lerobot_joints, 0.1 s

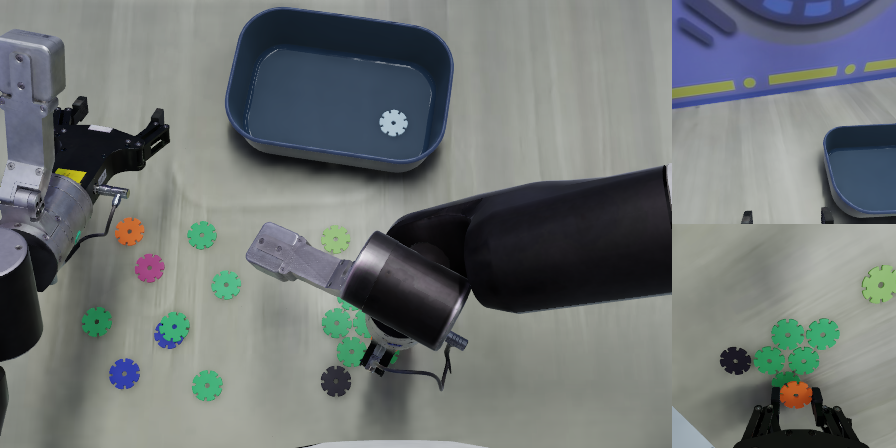R joints 96 22 -123 -113 133 46 -43, 263 -49 35, 1 0 -100, 87 -50 1, 32. L joints 3 25 5 -126 -39 60 18, 462 216 156, 81 -14 -57, -17 -98 -1, 69. Camera 149 2 858, 28 0 -96, -1 -100 -1
{"right_j1.pos": 95.7, "right_j2.pos": 21.7, "right_j3.pos": -122.9, "right_j4.pos": -112.6, "right_j5.pos": 133.0, "right_j6.pos": 46.2, "right_j7.pos": -43.3, "right_grip.pos": 45, "left_j1.pos": 3.4, "left_j2.pos": 25.2, "left_j3.pos": 4.6, "left_j4.pos": -125.8, "left_j5.pos": -39.4, "left_j6.pos": 60.4, "left_j7.pos": 18.1, "left_grip.pos": 100}

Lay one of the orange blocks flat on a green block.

{"right_j1.pos": 94.3, "right_j2.pos": 20.3, "right_j3.pos": -123.0, "right_j4.pos": -111.6, "right_j5.pos": 133.0, "right_j6.pos": 45.3, "right_j7.pos": -43.6, "right_grip.pos": 35, "left_j1.pos": 3.4, "left_j2.pos": 25.2, "left_j3.pos": 4.6, "left_j4.pos": -125.8, "left_j5.pos": -39.4, "left_j6.pos": 60.4, "left_j7.pos": 18.1, "left_grip.pos": 100}
